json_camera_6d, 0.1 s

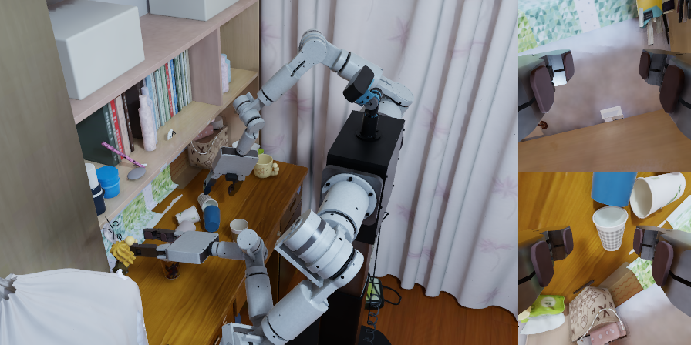R -172 79 2090, -36 56 75, -92 -11 -37, 96. L -424 238 1721, -94 -5 34, -34 28 -90, 101. Base. Camera 1369, 0 -83 -56
{"right": {"position": [-0.172, 0.079, 2.090], "rotation": [0.123, 0.824, -0.553, -0.923, -0.110, -0.369], "gripper": 0.096}, "left": {"position": [-0.424, 0.238, 1.721], "rotation": [0.054, 0.959, 0.278, -0.341, 0.280, -0.898], "gripper": 0.101}, "base": [0.000, 0.000, 0.000]}

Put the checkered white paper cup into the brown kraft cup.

{"right": {"position": [-0.182, 0.089, 2.091], "rotation": [0.211, 0.828, -0.520, -0.900, -0.042, -0.433], "gripper": 0.096}, "left": {"position": [-0.424, 0.238, 1.721], "rotation": [0.055, 0.959, 0.279, -0.340, 0.281, -0.897], "gripper": 0.101}, "base": [0.000, 0.000, 0.000]}
